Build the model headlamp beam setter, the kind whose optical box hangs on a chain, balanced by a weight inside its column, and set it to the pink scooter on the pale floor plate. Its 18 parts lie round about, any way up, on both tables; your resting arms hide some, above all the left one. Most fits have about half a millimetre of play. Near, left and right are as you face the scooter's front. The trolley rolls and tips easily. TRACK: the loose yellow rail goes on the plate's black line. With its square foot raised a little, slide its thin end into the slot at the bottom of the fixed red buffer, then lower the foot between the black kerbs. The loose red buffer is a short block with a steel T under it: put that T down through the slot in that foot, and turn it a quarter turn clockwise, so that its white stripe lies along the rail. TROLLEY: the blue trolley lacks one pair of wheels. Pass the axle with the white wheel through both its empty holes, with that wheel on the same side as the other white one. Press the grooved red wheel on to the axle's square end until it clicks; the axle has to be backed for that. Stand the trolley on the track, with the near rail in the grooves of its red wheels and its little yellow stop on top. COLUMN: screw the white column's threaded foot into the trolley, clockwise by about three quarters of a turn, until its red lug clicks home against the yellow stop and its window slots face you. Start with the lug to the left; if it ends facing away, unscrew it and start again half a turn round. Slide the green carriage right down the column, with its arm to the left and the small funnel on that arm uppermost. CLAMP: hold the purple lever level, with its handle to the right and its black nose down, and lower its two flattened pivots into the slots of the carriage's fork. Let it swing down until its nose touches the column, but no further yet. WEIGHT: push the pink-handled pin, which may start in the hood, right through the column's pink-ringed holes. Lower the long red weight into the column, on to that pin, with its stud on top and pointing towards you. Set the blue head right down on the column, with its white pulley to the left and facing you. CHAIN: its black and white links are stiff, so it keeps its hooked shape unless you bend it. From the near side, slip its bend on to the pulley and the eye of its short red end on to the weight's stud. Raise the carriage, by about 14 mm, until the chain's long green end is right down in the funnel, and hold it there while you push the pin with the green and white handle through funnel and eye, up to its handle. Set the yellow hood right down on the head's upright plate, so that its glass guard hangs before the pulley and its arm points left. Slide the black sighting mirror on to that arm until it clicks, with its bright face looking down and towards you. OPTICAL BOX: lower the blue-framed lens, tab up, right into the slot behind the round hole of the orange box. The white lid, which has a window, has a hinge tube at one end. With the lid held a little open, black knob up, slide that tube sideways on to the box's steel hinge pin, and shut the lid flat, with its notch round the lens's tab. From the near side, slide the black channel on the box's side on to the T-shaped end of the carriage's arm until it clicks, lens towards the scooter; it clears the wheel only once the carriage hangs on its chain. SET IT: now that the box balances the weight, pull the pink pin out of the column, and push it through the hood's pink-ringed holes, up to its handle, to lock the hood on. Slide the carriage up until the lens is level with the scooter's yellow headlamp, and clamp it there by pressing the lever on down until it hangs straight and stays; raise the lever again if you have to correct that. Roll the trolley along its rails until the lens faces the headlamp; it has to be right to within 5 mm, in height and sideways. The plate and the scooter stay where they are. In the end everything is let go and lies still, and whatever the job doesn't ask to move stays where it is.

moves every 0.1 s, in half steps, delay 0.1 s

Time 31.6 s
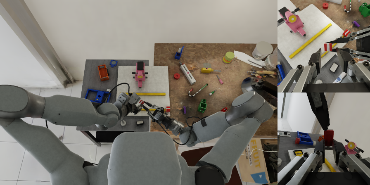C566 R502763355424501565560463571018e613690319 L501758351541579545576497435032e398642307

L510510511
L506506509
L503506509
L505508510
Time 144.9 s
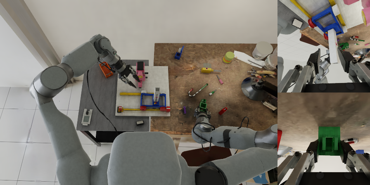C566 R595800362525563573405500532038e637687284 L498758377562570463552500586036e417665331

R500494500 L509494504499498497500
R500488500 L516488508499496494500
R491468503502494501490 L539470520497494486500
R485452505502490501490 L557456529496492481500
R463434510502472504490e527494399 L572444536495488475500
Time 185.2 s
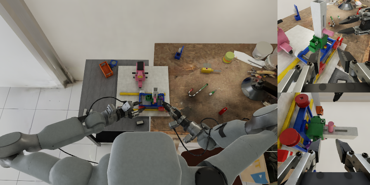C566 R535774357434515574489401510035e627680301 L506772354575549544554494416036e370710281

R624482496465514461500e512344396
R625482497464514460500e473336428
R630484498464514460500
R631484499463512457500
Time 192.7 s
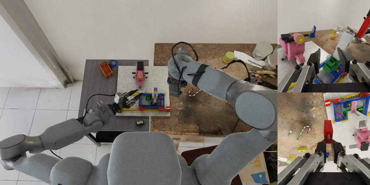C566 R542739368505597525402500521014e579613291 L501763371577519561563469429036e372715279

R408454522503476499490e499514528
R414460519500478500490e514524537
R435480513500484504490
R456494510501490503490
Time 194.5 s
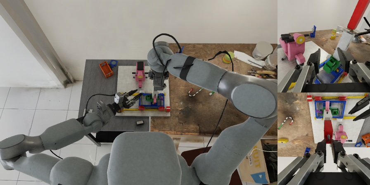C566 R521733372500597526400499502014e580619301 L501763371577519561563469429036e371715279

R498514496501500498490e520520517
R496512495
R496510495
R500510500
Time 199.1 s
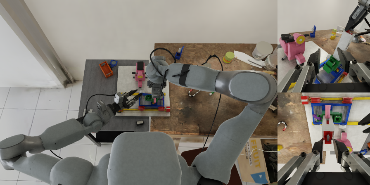C566 R521753371501596526400500502028e585633314 L501763371577519561563469429036e371715279

R499496497
R500492496
R502480497
R503468495
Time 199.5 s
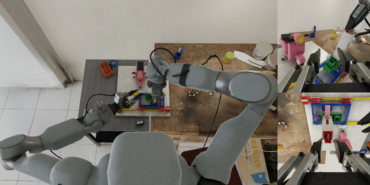C566 R521752371501597526400500503028e586632313 L501763371577519561563469429036e371715279

R512472515507502500500
R522482533513504499500
R532504547515508495500
R538518555517508496500
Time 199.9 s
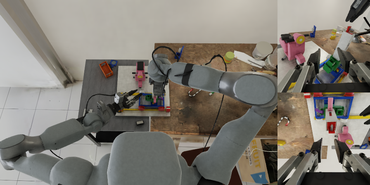C566 R525747377503594534400501505028e587632312 L501763371577519561563469429036e371715279

R539526558517508496500e508524517
R524520532508506498500e507520514
R524520532508506498500
R531522551514508497500
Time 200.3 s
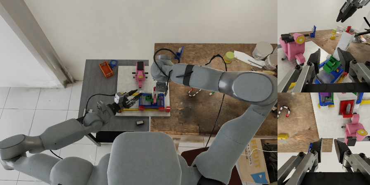C566 R529751385505591542400502509028e588634314 L501763371577519561563469429036e371715279

R539530558515510495500
R529524540509506497500
R527522539509506497500
R532522554514508497500
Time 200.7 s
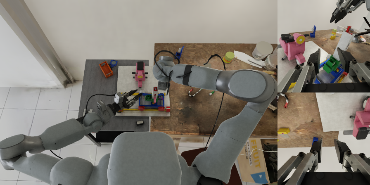C566 R536755397510585551401503515028e587638317 L501763371577519561563469429036e371715279

R538530560517508496500
R531524541512506496500
R530524538509506497500
R530524553514506497500e498534522
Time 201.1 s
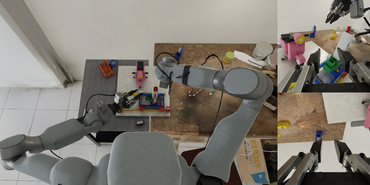C566 R541758406514580558402503519028e586641320 L501763371577519561563469429036e371715279

R538530560517508496500e497542527
R530526538509508497500
R531524541509508497500
R532522554515508495500
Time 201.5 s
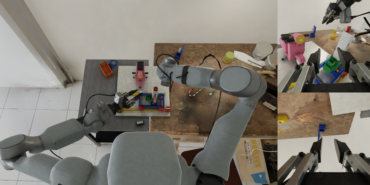C566 R548762417519573566403503525028e585648325 L501763371577519561563469429036e371715279

R539530558517508496500
R528524542511506498500
R530522543512506496500
R532522554515506495500e498550522
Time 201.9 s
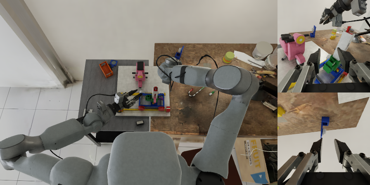C566 R553766426523566571404502529028e583654328 L501763371577519561563469429036e371715279

R538532555515508495500e499560523
R529526540511508498500
R522520536508506498500
R518514535508504498500
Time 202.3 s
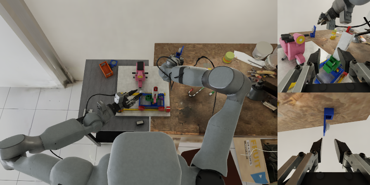C566 R559770436528558576406501534028e582662332 L501763371577519561563469429036e371715279

R521516530508504498500
R518514524507504497500
R513512520506504499500e506532506
R511508516506502499500e509530504
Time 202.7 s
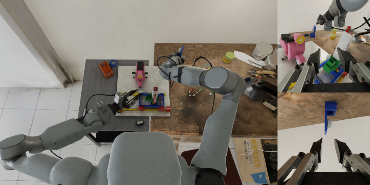C566 R562772442531554579407500536028e580667334 L501763371577519561563469429036e371715279

R509510508
R507508507
R506504509503502499500
R505506508
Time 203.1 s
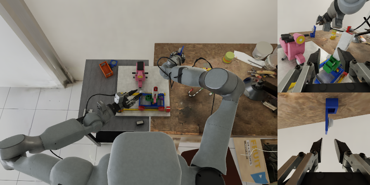C566 R564773444532552580407500537028e581671335 L501763371577519561563469429036e371715279

R503508507e508522503
R505506508503502499500e511524502
R507508504
R503506502
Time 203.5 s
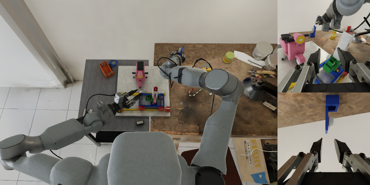C566 R565774446533550580407499538028e582674335 L501763371577519561563469429036e371715279

hold
hold
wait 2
R504514505
R507524512
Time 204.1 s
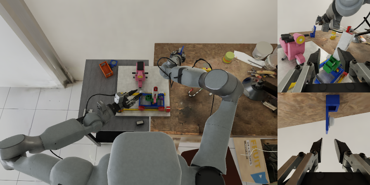C566 R565774447533550580408499538028e582676335 L501763371577519561563469429036e371715279

R508534517
R507532519
R508528517
R504516512e504530500
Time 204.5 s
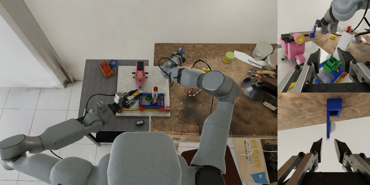C566 R567780450533550580408499538028e581680336 L501763371577519561563469429036e371715279

R501512513e507526500
R507512512
R510510511
R505506510
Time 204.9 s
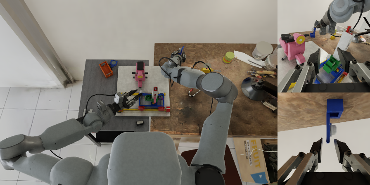C566 R568782452533550580408499538028e581684336 L501763371577519561563469429036e371715279

R500506507
R497504508
R499506509
R499506509
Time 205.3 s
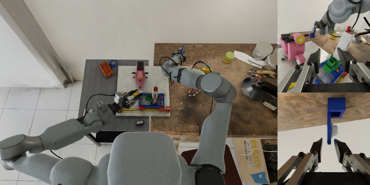C566 R569783454533550580408499538028e581686336 L501763371577519561563469429036e371715279

R500506504
R497504501
Re506508499
Re506508499
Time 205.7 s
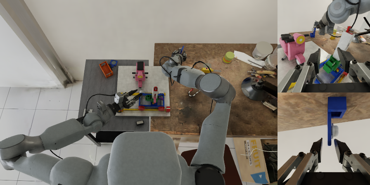C566 R569784455533550580408499538028e580687337 L501763371577519561563469429036e371715279

hold
hold
hold
R503502502501500498471
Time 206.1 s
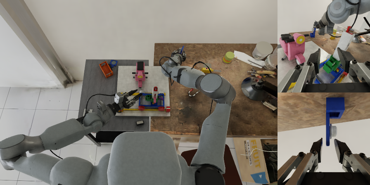C566 R569784455533550580408499538028e581688336 L501763371577519561563469429036e371715279

R504502505503500499471
R502502504503500499481
R499500502500498500494
R499500502500498500494
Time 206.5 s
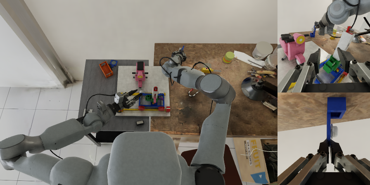C566 R569784455533549581408499538007e581688336 L501763371577519561563469429036e371715279

R499500502500500500494
hold
hold
hold
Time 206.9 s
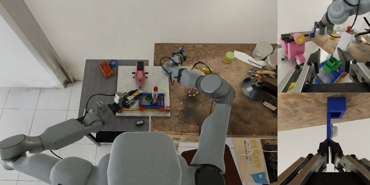C566 R570784456533549581408499538007e581688336 L501763371577519561563469429036e371715279

hold
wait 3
R500494500
R501488498
R494466491503494499494
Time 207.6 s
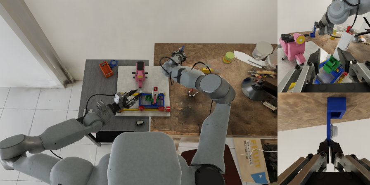C566 R569784455533549581408499538007e582687336 L501763371577519561563469429036e371715279

R491446485504488500494
R477428462512470500494
R460418441516456501494
R449426413514446500494
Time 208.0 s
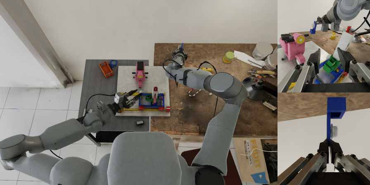C566 R566772451521543588403498524007e590678332 L501763371577519561563469429036e371715279

R438422403514438500494
R440424397513436499494e612452408
R443426397511436498494e608466398
R440428397507436497494
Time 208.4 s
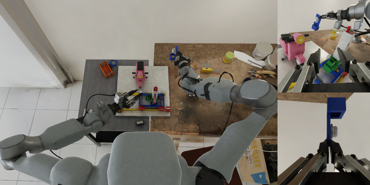C566 R554757433480534592402500479007e610666316 L501763371577519561563469429036e371715279

R442426398505436496494
R444422402505436496494
R447426402502436494494
R447428404499436490494
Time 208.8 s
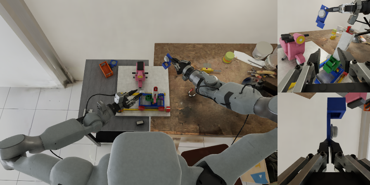C566 R539743408436534569428504431007e624658298 L501763371577519561563469429036e371715279

R446428406499438490494
R448432407498438489494e500472474
R446438406494438487494
R448444414493442486494
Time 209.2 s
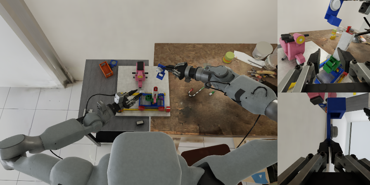C566 R529733389417541537461504408007e625652291 L501763371577519561563469429036e371715279

R447452419493444486494
R464476441495460490494
R475494465497476493494
R489508481498488496494
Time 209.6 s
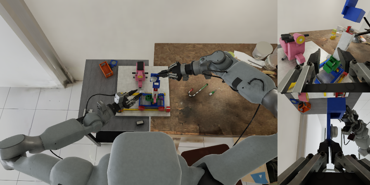C566 R520726373413550504496500400007e619646295 L501763371577519561563469429036e371715279

R493508493
R498502499
hold
hold
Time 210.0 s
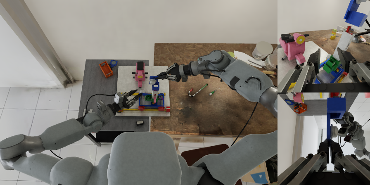C566 R519727373414551502498500400007e618646297 L501763371577519561563469429036e371715279

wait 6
R502504501
R502510501
R503516499
R503518499
R504516500
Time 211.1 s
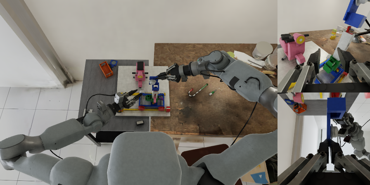C566 R519729372414550502499501400007e618646297 L501763371577519561563469429036e371715279

R504516500
R504514500
R503514502
R503514502499504502494
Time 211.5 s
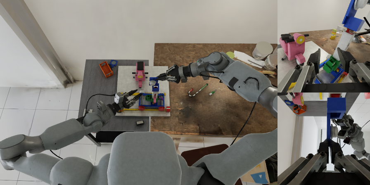C566 R519731372414550501499501400007e618647298 L501763371577519561563469429036e371715279

R504514500
R504510498
R503506499
R502504501
